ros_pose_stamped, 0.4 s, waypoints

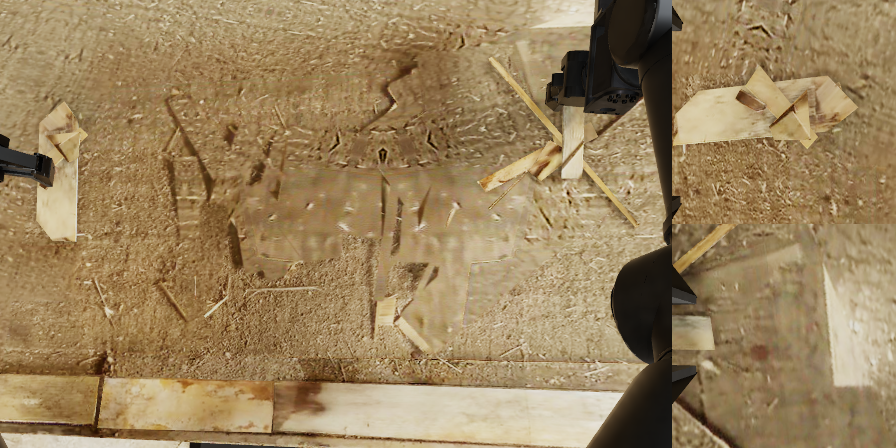R 500 -393 30, 18 -2 -98, -10 -100 0, 46. L 381 336 96, 0 0 -100, 0 -100 0, 107. Camera 137 -194 853, 23 14 -96, 3 -99 -13
right_pose: {position: {x: 0.4997, y: -0.3926, z: 0.0300}, orientation: {x: 0.995, y: -0.049, z: 0.091, w: 0.003}}
right_gripper: {position: 0.0461}
left_pose: {position: {x: 0.3813, y: 0.3355, z: 0.0961}, orientation: {x: 1.000, y: -0.002, z: 0.001, w: 0.002}}
left_gripper: {position: 0.1066}

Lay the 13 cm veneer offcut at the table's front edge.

right_pose: {position: {x: 0.5003, y: -0.3921, z: 0.0101}, orientation: {x: 0.995, y: -0.049, z: 0.091, w: 0.003}}
right_gripper: {position: 0.0450}
left_pose: {position: {x: 0.3813, y: 0.3355, z: 0.0961}, orientation: {x: 1.000, y: -0.001, z: 0.002, w: 0.003}}
